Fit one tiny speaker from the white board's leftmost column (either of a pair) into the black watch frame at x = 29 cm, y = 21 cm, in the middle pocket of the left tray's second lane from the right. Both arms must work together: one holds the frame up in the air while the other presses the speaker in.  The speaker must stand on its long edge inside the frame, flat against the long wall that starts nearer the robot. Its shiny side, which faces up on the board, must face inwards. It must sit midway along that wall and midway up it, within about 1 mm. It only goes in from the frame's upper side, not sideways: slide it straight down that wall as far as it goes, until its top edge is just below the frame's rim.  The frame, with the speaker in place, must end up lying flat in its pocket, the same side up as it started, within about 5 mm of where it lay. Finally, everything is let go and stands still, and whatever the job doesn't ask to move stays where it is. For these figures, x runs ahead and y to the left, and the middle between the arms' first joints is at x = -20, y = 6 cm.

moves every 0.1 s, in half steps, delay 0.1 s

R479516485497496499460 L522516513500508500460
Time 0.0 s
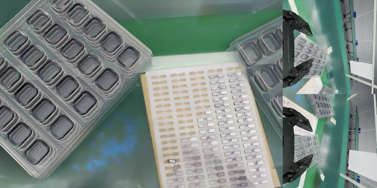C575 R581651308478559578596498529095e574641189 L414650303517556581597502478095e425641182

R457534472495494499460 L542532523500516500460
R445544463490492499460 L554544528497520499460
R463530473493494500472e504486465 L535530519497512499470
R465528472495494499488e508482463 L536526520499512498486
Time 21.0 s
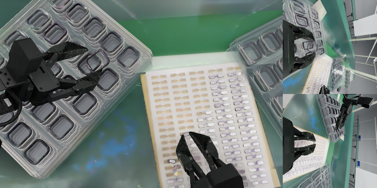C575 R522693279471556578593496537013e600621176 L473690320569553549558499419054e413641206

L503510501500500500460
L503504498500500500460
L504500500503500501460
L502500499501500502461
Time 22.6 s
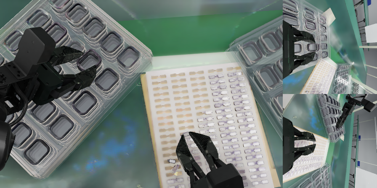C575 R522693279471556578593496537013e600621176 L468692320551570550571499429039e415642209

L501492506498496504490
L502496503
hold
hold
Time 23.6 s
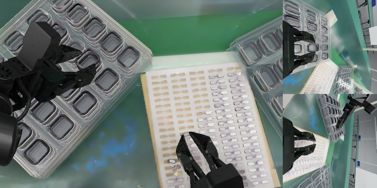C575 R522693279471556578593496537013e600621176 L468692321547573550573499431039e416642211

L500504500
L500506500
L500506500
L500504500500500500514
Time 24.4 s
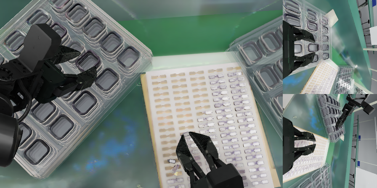C575 R522693279471556578593496537013e600621176 L468694321547573550573499432046e416642210

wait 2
L501496502509500492500
L501492502518500484500
L490500495517498482500
L489502493517496482500
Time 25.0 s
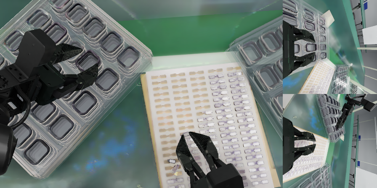C575 R522693279471556578593496537013e600621176 L469691322553564555572500431046e417643206

L491504496510496489500
L491510494
L496502500
hold
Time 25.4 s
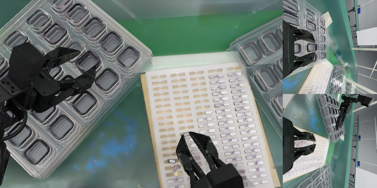C575 R522693279471556578593496537013e600621176 L468692321556557560573499432046e417643200

hold
L501502497
L501504495
L502508496
L501512497
L501510497498500501460
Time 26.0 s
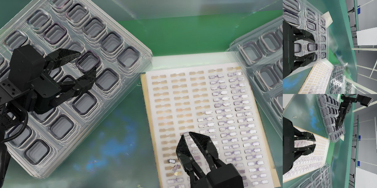C575 R522693279471556578593496537013e600621176 L468693321556557560573499432046e418643199

L502506499498500501460
L502502499500500500462
L502502499500500500462
L500502500500500500462
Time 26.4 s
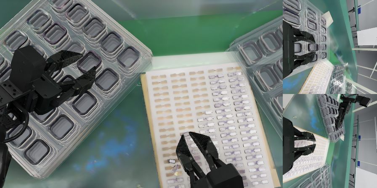C575 R522693279471556578593496537013e600621176 L468693320556557560573499432038e418643199

R498492508498498501500 L500492500
R498484515498496501500 L500484500
R501476525500496500500 L508470498505502504490
R501478525499496498500 L512464497508502505490
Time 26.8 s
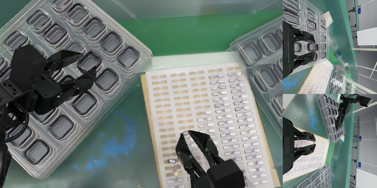C575 R522691279470557576592497539013e601621177 L469691320556557560573500432038e418643199

R501478525500494500500 L533460489512504509490
R502476527 L547460481516506514490
R508478525501496497500 L556472477522508517490
R507478524499494498500 L553486479527508521490
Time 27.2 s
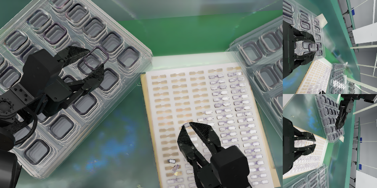C575 R522688283467559574591497542013e603621180 L475683319552555565571514431038e418642196

R508478525 L559502474528510523490
R511480526500496500500 L563504473528512523490
R508482525499494498500 L564508470525512522490
R510480529 L563508473525510522490
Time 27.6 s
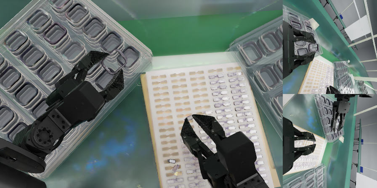C575 R523685287465560572589497546013e605622183 L485682316547549574563540433038e417641192

R504482530500496500500 L563508473527510521490
R502488527500496500500 L565508472527510521490
R501490528502496499500 L562510474528510523490
R496494524500494500500 L565506477527510521490
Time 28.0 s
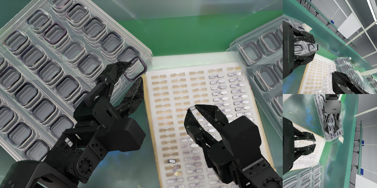C575 R524683291463561570588497548013e606623187 L496683312543541581550563441038e419642191

R496498524499494498500 L565506477527510521490
R497502525e487518517 L564504478528510523490
R493502523e484518512 L559506478524510520490
R492502517 L550506482519508516490
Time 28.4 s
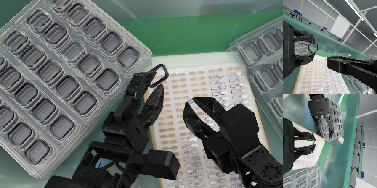C575 R523683295462562568586497551013e605625191 L507684308543530585535581453038e423643192

R494502513 L537506487516506514490
R495502508 L522504494510502508490
R495502508 L517502494509502506490
R495502508 L517500494510502508490
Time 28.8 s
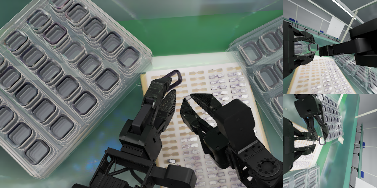C575 R522684296462562568586497551013e603627192 L514685306543525587526588461038e426644193

R497500507 L519502493507502508490
R497500507 L517502494506502506490
R497500507 L512500497507502503490e498502515
R497500507 L511500498507502503490e496502516
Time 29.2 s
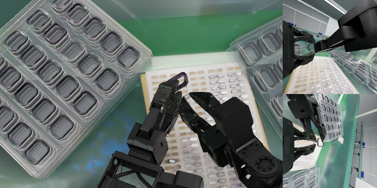C575 R522684297462562569586497551013e603627193 L517685304543523588522591466038e428645194

R496502505 L512500497506504506490
R498502504 L511502495506502506490
R498500504 L508502498
R498500504 L506500499
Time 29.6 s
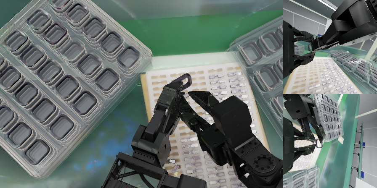C575 R521684298462562569586497551013e602628194 L519685304543520588519593469038e428645196

hold
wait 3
R502502503
R506504506
R507504508
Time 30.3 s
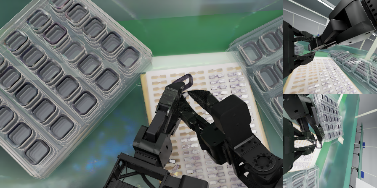C575 R521685298461562568586497551013e602628194 L519685304543520588519593470038e429645196

R506502506
R502500503
hold
hold
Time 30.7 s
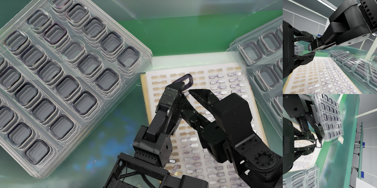C575 R522685299462562568586497551013e602628194 L519685304543520588519593470038e429645196

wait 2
R500502504
R501504509
R499502505
R493502504
R491504505
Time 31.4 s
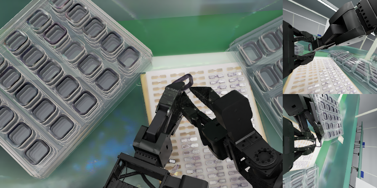C575 R522686300462562569586496551013e602629195 L519685304543520588519593470038e429645196

R492504507
R494504506
R494502506
R494502506
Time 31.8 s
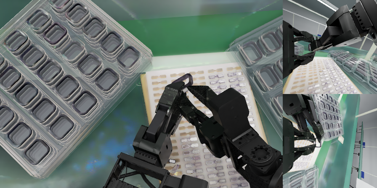C575 R521687301462562568586497551013e601630196 L519685304543520588518593470038e429645196

R494502506
R494502506
R492502507
R494502506
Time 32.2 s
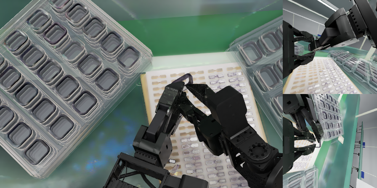C575 R521687302462562568586497551013e600630197 L519685304543520588518593470038e429645196

R495500508
R495500508
R497500507 L503498498
R499500505 L505498497
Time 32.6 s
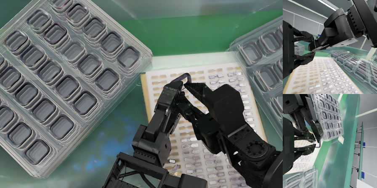C575 R520688303462562568586497551013e600631198 L519685304542520588518594470038e429645196

R500498504 L507498496
R500498504 L507498496
R500498504 L507498496
R500498504 L505498497
R500498504 L505498497
R499498503 L505498497
R501498502500500500514 L505498497
R502498499500500500508 L505498497
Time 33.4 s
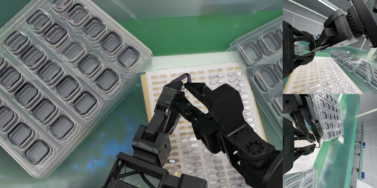C575 R520688303462562568586497551014e600631198 L519685304542521588518593469038e429645196

R503496498501500502505 L505496497
R505494497 L505496497
R506494494 L505498497
R505494492
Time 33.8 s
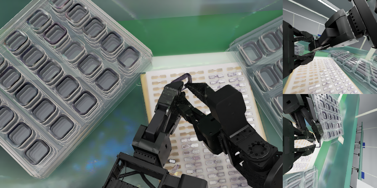C575 R520688303461562568586497551017e600630197 L519685304543520588518593469038e429645196

R505494492
R504494491
R502498492500500500492
R500500496498500501492 L497500502
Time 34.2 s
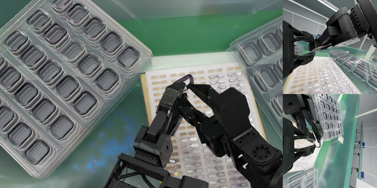C575 R521687302461562568586497551018e601629196 L520685304544520588519593469038e429645196

R499500498498500501488 L497500502
R500498500500500500490 L497500502
R497498499500500500492 L497500502
hold
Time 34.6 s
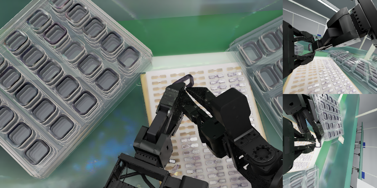C575 R522687301461562568586498551002e601629196 L520685304544520588519593469038e429645196

hold
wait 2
R498502504
R495504508
R497506507
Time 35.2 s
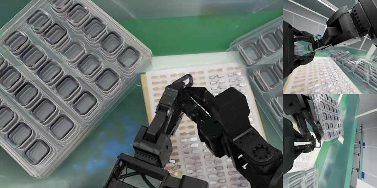C575 R521687302461562568586498551000e601630196 L519685304543520588519593470038e429645196

R497506507
R499504505
R499504505
R498506504
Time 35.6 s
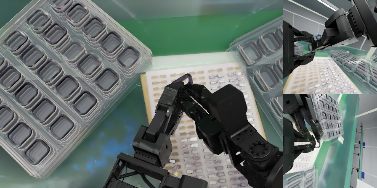C575 R520687303461562568586498551000e600631197 L519685304543520588519593470038e429645196

R496506505
R499504503
hold
R505500492
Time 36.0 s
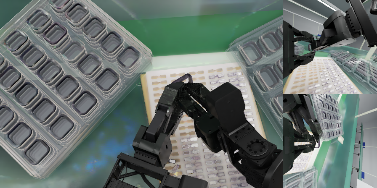C575 R520688304461562568586498551000e600631198 L519685304543520588519593470038e429645196

R510498485
R513494478
R515494479
R511496484
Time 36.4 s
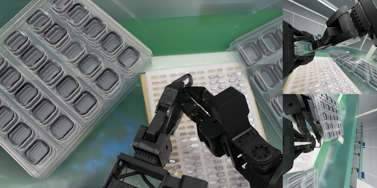C575 R521686301461562568586498551000e601629196 L519685304543520588519593470038e429645196

R511498487
R509498488
R509498488
R507498489
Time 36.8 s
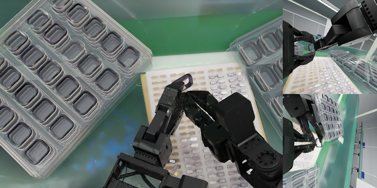C575 R523685299461562568586498551000e603627194 L519685304543520588519593470038e429645196

R508498490
R508498490
R506498491
R506500494
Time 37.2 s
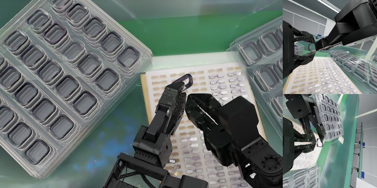C575 R524685297461562568586498551000e604626193 L519685304543520588519593470038e429645196

R503502498
hold
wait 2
R495506508
R489510516
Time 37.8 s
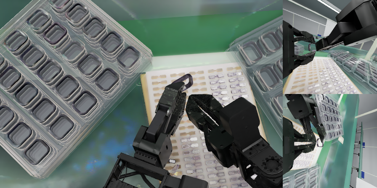C575 R524685297461562568586498551000e604626192 L519685304543520588519593470038e429645196

R486508523
R486506523
R488506519
R493502511
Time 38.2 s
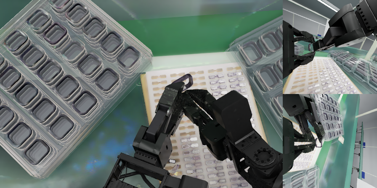C575 R522687300461562568586498551000e602629195 L519685304543520588519593470038e429645196

R495502508
R494504509
R494504509
R494502509
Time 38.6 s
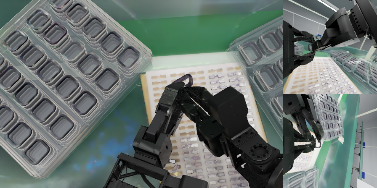C575 R521687302461562568586498551000e601630197 L519685304543520588519593470038e429645196

R493502511
R494502513
R497500511 L504498500
R500498507 L508496498
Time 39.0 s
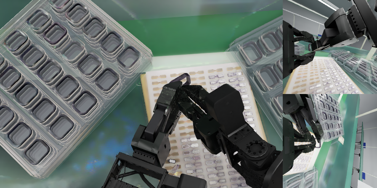C575 R519688303461563567586498552000e600631198 L518686304542521588518594470038e428645196

R501498506 L509496495
R501498506 L509496495
R501498506 L509496495
R501498506 L509496495
R501498506 L509496495
R501498506 L509496495
R509494495 L509496495
R514490484 L509496495
R512492486 L507498496
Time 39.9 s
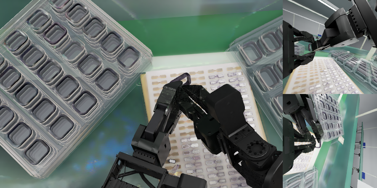C575 R520688302461562568586498551000e600631197 L519685304543520588518593470038e428645196

R510494485
R510492485
R510492485
R509494488
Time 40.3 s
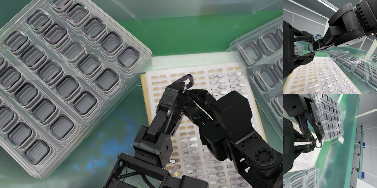C575 R522686299461562568586498551000e602628195 L520685304544520588519593469038e429645196

R508496490
R506496491
R506496491
R506496491
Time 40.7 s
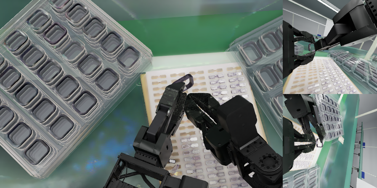C575 R523685298461562568586498551000e604627193 L520685304543520588518593469038e429645196

R505496492
R502498496
hold
hold
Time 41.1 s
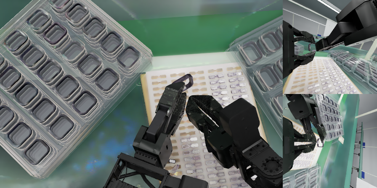C575 R524685296461562568586498551000e605625192 L519685304543520588518593469038e428645196

hold
R516492500500500500540 L473496509488498491490
R532486499500500500540 L445492522477494481490
R540486501502500499532 L429484529475492478490
R539488499500500500514 L431486525475494478490
R540488497499500498505 L431484525475494478490
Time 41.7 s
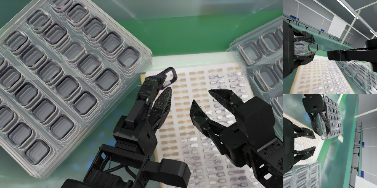C575 R530682297461562568586498551037e608621190 L509684308543529585532584455038e422644195

R541486498 L431484528473492479490
R522492498 L431484528475492478490
R508498498 L429484529476492480490
L428486528474492481490
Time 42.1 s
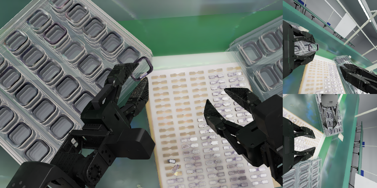C575 R536680297462562568586497551040e612617189 L496683313544539581547566442038e415641194

L429484529473492479490
L429486529475492478490
L427486530476492480490
L426486529474492481490
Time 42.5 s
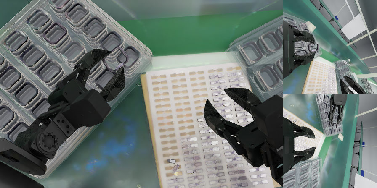C575 R536680297462562568586497551040e612617189 L483681318548548574559544433039e411639195

L425484531474492481490
L429486534476490480490
L434494533476490480490
L449510531481494484490
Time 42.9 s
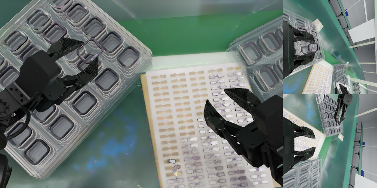C575 R536680297462562568586497551040e612617189 L469680322552554566568520430039e410639199

L458518530487494489490
L470520523489496490490
L484510512495498496490
L488510512496500498490
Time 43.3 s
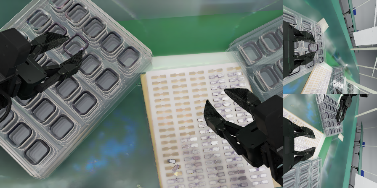C575 R536680297462562568586497551040e612617189 L462684327554556562572507431039e410640204

L494514509495500496490
L492514510
L495510508498500497490
L497508507
